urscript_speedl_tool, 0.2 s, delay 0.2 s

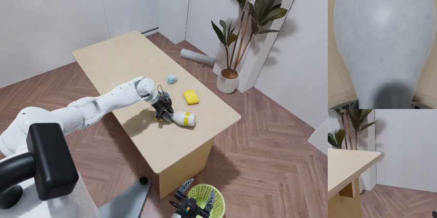R 155 837 291, 56 12 82, 82 3 -57, 85. L 40 903 712, 58 80 -12, -32 9 -94, 34. Camera 922, 0 76 65, 100 0 0

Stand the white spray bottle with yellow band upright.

speedl(in_tool([0.000, 0.000, 0.000, 0.00, 0.00, 0.00]), a=5) # right
rq_move(0) # right
speedl(in_tool([-0.001, -0.003, 0.000, -0.02, 0.01, -0.01]), a=5) # left
rq_move(255) # left
